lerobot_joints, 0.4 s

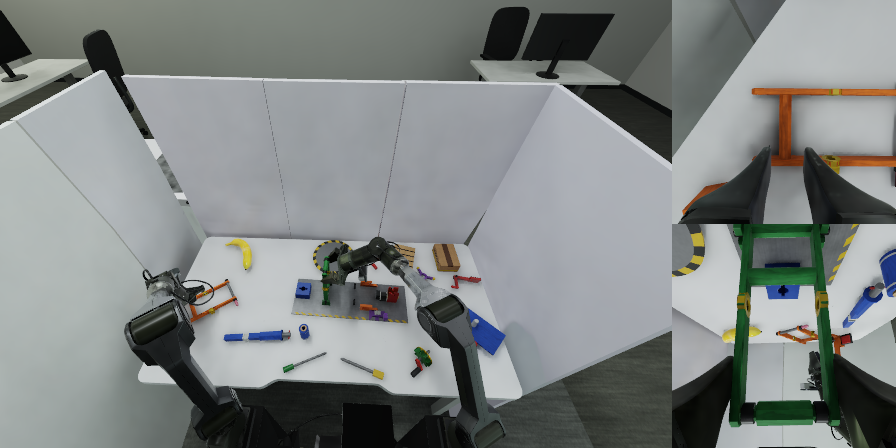R joints 29 132 -110 53 57 97, 413 82 166, 2 78 -63, -100 3 0, 74. L joints 40 107 -67 -2 39 5, 311 554 79, 19 17 -97, 60 -80 -2, 26. Camera -95 19 944, 68 4 -73, 5 -100 0
{"right_j1.pos": 29.4, "right_j2.pos": 132.1, "right_j3.pos": -110.5, "right_j4.pos": 52.5, "right_j5.pos": 56.6, "right_j6.pos": 96.8, "right_grip.pos": 74, "left_j1.pos": 40.0, "left_j2.pos": 107.1, "left_j3.pos": -67.1, "left_j4.pos": -2.2, "left_j5.pos": 38.6, "left_j6.pos": 5.0, "left_grip.pos": 26}

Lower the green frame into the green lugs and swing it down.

{"right_j1.pos": 24.4, "right_j2.pos": 127.6, "right_j3.pos": -101.0, "right_j4.pos": 52.8, "right_j5.pos": 57.2, "right_j6.pos": 90.3, "right_grip.pos": 62, "left_j1.pos": 40.0, "left_j2.pos": 107.1, "left_j3.pos": -67.1, "left_j4.pos": -2.2, "left_j5.pos": 38.6, "left_j6.pos": 5.0, "left_grip.pos": 26}
